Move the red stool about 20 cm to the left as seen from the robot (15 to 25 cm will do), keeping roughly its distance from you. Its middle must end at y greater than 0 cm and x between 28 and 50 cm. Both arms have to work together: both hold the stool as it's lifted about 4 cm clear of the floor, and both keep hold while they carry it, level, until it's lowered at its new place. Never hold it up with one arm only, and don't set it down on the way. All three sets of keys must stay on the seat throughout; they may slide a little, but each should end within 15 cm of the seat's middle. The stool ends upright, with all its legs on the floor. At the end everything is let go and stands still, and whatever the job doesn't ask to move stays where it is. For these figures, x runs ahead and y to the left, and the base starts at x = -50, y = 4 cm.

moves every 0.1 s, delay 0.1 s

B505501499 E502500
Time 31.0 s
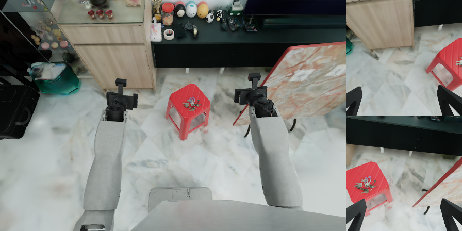C566 R585676363508560579599485500089e578648211 L438683359492563577599515498089e446648208 E500566

L498501498 B510501500
L498501498 B515502500
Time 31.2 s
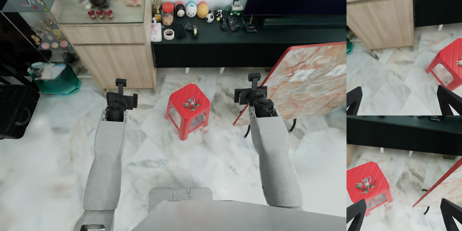C566 R585676363508560579599485500089e578648211 L438683359492563577599515498089e446648209 E500566

L499502498 B518502500
L500502498 B519503500
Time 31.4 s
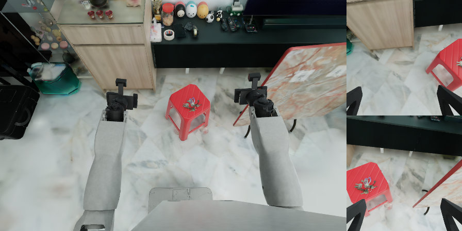C566 R585676363508560579599485500089e578648211 L438683359492563577599515498089e446648208 E500566

B520503500
B520504500
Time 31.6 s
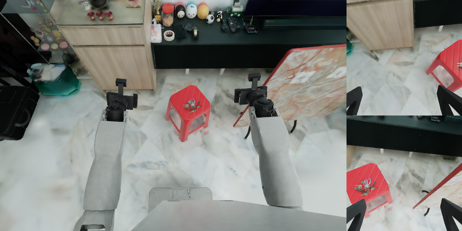C566 R585676363508560579599485500089e578648211 L438683359492563577599515498089e446648208 E500566

B520504500
B520504500
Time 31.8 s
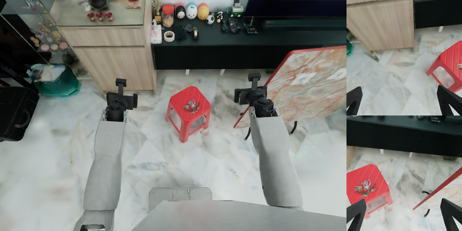C566 R585676363508560579599485500089e578648211 L438683359492563577599515498089e446648208 E500566

B520503500
B520503500
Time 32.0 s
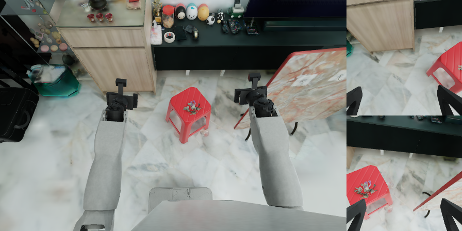C566 R585676363508560579599485500089e578648211 L438683359492563577599515498089e446648208 E500566

B520503500
B520504500
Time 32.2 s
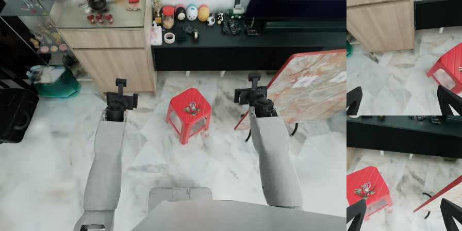C566 R585676363508560579599485500089e578648211 L438683359492563577599515498089e446648208 E500566

B519504500
B519504500
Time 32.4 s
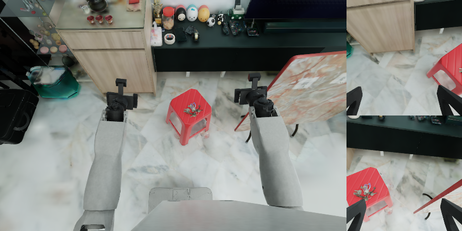C566 R585676363508560579599485500089e578648211 L438683359492563577599515498089e446648208 E500566

B519503500
B520503500
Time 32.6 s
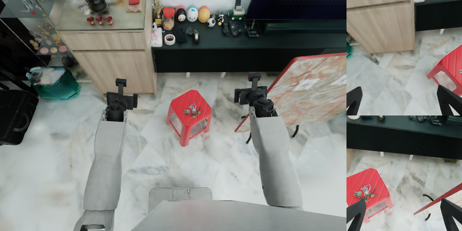C566 R585676363508560579599485500089e578648211 L438683359492563577599515498089e446648208 E500566

B520503500
B520504500
